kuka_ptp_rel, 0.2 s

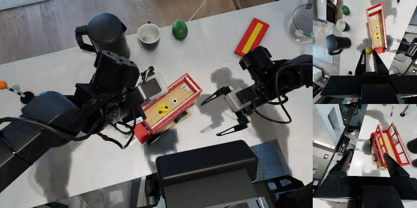R joints 17 98 -64 36 51 -87, 257 -125 245, -20 79 -58, 97 24 0, 87. L joints -49 97 -94 43 13 37, 327 66 331, 37 -38 -85, -92 -28 -27, 18. Camera 169 52 816, 26 -5 -96, -18 -98 0

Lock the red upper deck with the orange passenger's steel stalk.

L: PTP_REL {A1 -2.69, A2 0.68, A3 1.07, A4 -5.10, A5 -0.64, A6 -6.85}
L: GRIP(0.0)
